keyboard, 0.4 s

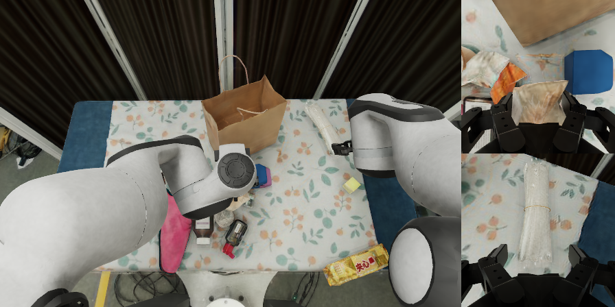R 348 804 379, -19 87 46, 92 0 39, 79. L -10 809 240, -3 98 20, 100 1 7, 62. Camera 887, -2 92 39, 100 2 0

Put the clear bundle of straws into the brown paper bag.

R> x1 L> a32 r82 s3 q2 x1
